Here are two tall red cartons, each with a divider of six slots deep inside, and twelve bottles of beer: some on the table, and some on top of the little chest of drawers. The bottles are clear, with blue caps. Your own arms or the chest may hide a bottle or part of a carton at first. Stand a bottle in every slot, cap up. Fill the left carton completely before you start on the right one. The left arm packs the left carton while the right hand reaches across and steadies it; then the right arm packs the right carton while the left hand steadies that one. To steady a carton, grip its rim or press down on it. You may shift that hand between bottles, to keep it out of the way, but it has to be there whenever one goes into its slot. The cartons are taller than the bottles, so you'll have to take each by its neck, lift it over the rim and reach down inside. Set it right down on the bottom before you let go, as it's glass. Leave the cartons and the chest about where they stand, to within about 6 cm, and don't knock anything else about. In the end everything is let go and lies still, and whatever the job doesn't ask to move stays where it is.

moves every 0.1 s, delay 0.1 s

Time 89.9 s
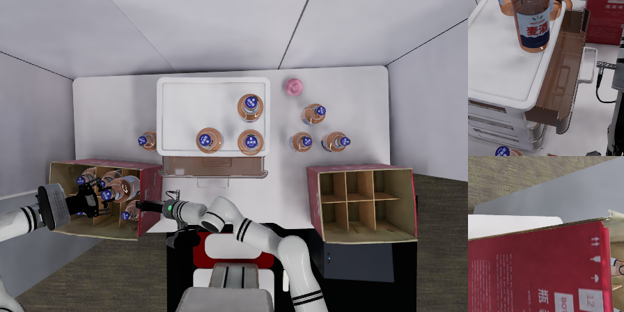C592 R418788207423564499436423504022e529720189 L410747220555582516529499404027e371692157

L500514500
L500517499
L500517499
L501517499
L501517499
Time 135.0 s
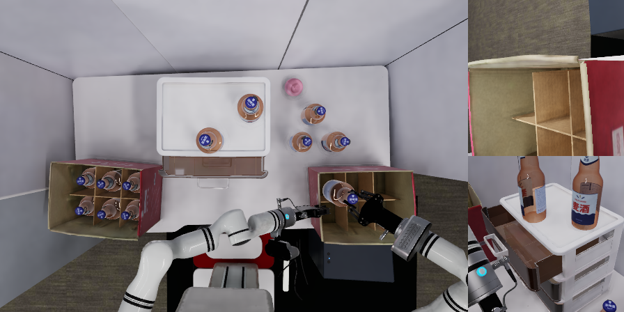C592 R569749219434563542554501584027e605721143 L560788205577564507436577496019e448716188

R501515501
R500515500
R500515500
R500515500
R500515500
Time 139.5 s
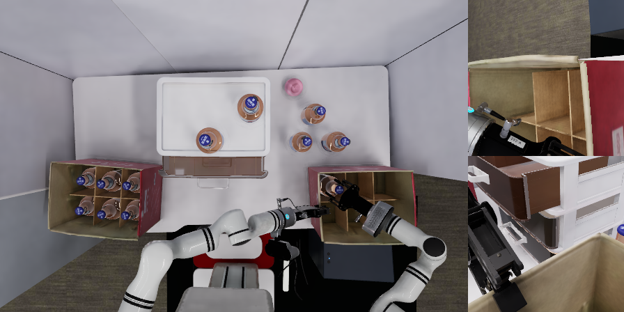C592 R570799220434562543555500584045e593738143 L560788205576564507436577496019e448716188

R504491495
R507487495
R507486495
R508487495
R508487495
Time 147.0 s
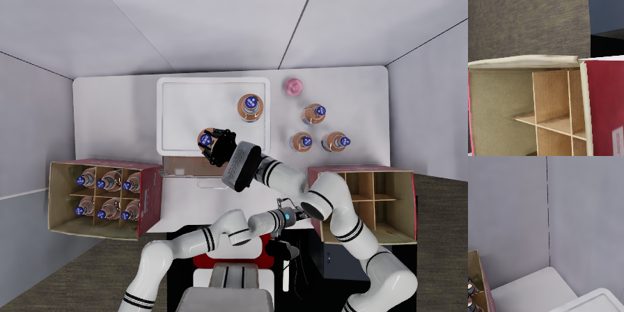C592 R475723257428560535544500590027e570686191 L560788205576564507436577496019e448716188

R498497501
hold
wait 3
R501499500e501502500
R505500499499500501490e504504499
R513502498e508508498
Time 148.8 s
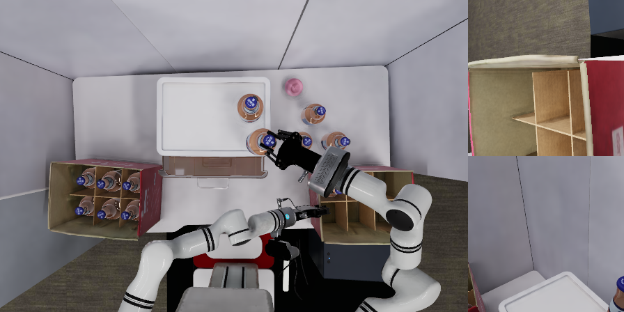C592 R520719256426552542552505585027e590705178 L560788205576564507436577496019e448716188

R579514480499509499490e523521468
R580515475499510498490e521519467
R578516471499510498490e518517466
R575516466498511498490e516515466
R570516462497511497490e514512466
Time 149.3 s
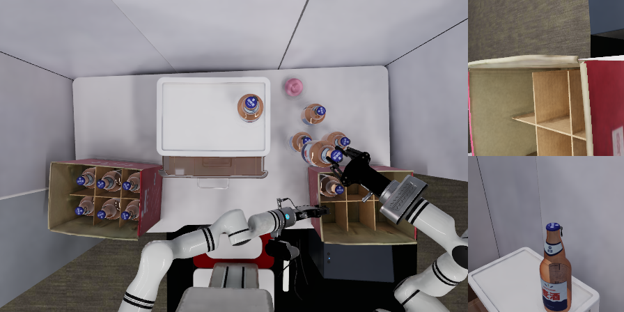C592 R560723245436552556567504574027e600714163 L560788205576564507436577496019e448716188

R563516460498510496490e512510468
R556514460498509496490e509508470
R547513461497508497490e507506473
R538512464497507497490e506504476
R530509469498506497490e504503480
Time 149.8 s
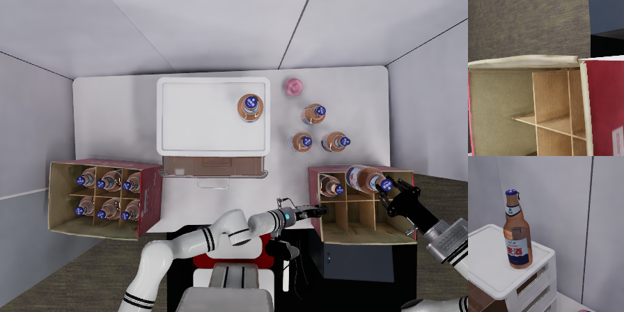C592 R587728228449556565579501561027e604718150 L560788205576564507436577496019e448716188

R521507476498504498490e503501485
R511506484e502500491
R504505492e501500496
R500503496
R498502497
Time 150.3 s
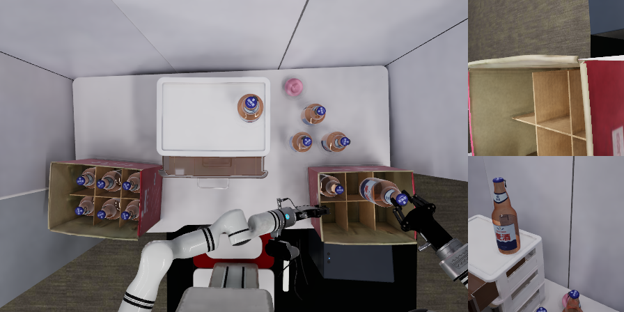C592 R594729222452558566581500558027e605718145 L560788205576564507436577496019e448716188

R498502497
R498502497
R498502497
R499502497
R499502498
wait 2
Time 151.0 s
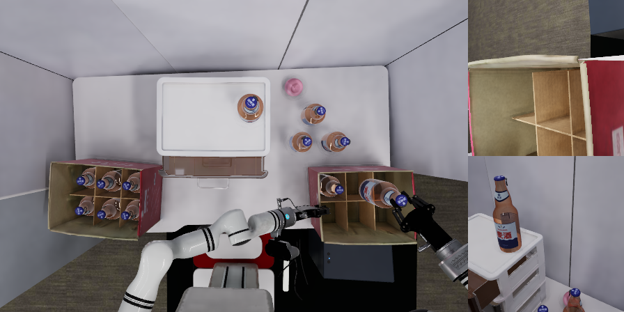C592 R593729221452558566581500559027e605719144 L560788205576564507436577496019e448716188

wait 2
R498502500
R497503500499500499490
R498508500
R499513500e500506487
R501516500e499508484
R502514500
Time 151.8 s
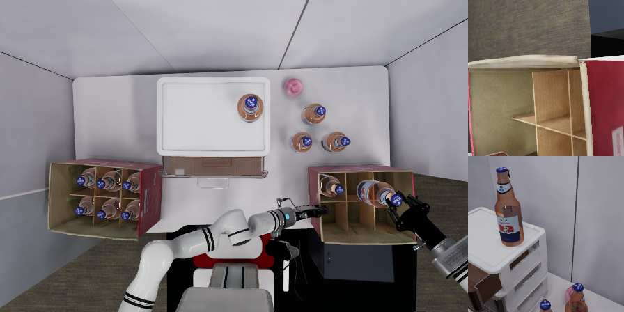C592 R592734221452560565581500559027e605721142 L560788205576564507436577496019e448716188

R501514501
R501515501
R501516501
R501515501
R501511501e498505492
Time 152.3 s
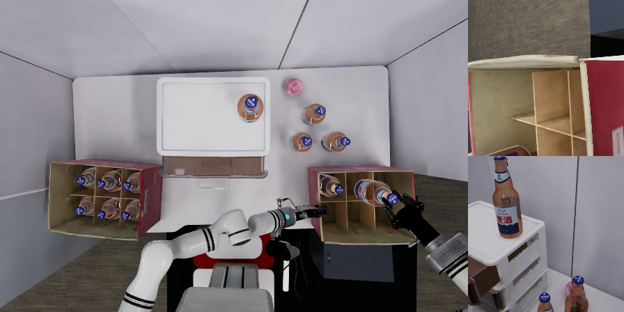C592 R592741221452559565581500559027e603725139 L560788205576564507436577496019e448716188

R501511501e498505492
R501512501
R500514501
R501516500
R501515501
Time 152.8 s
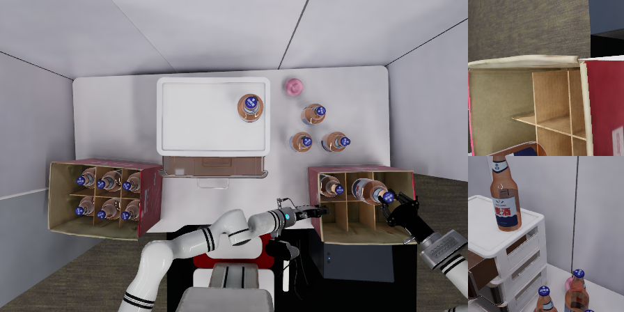C592 R592748221452559565581500559027e602728137 L560788205576564507436577496019e448716188

R501515501
R500515501
R500516500
R501512500
R501511500
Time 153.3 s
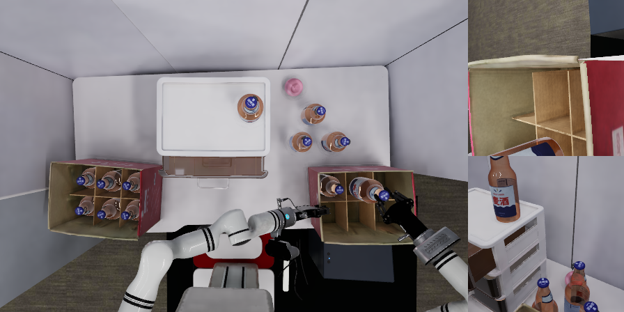C592 R592755221453559565581500559027e600732136 L560788205576564507436577496019e448716188

R501513501
R500516500
R500516500
R500515500
R500515500
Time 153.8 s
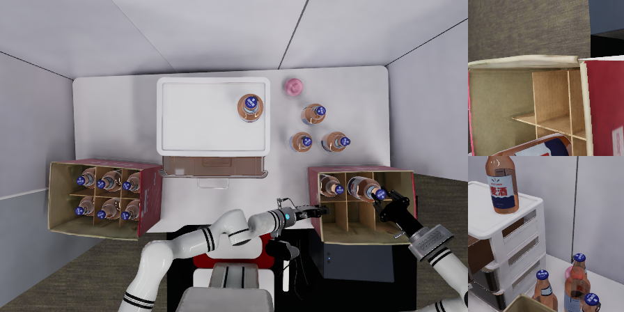C592 R593762221453559565581500559027e598735135 L560788205576564507436577496019e448716188

R499516500
R499516500
R500511500
R500511499
R500513500
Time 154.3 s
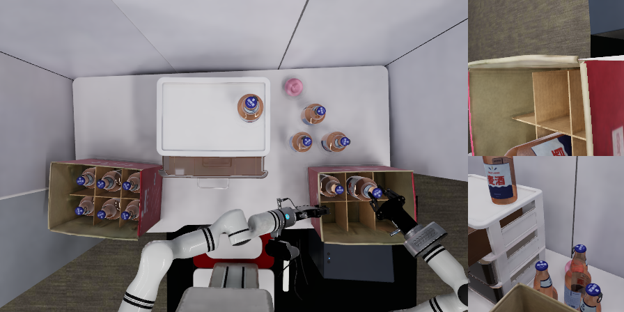C592 R593768221453559565581500559027e596737135 L560788205576564507436577496019e448716188

R499516499
R499516500
R499515500
R499515500
R498515500
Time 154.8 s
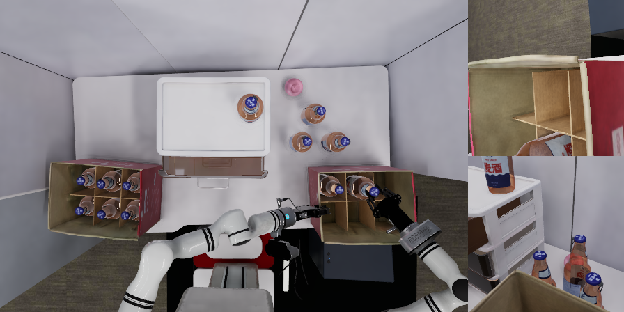C592 R593776221453559565581500558027e594739134 L560788205576564507436577496019e448716188

R498516500
R498511500
R498510500
R498512500
R498515500
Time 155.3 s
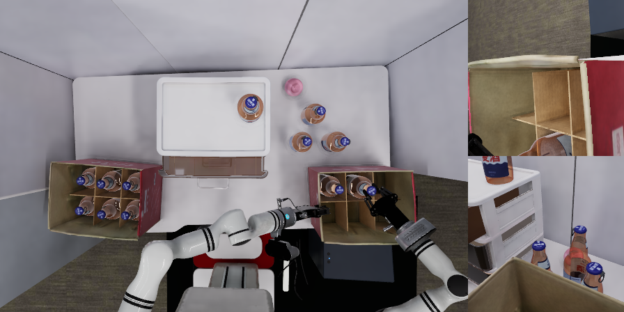C592 R593782221453559566581500558027e592741135 L560788205576564507436577496019e448716188

R497515500
R497514500
R497514500
R497515500
R497515500
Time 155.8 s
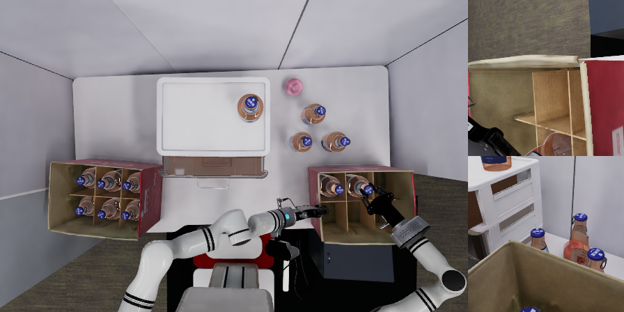C592 R593790221454560566581500558027e591742135 L560788205576564507436577496019e448716188

R496510500
R496510500
R496512501
R497511500
R496509499
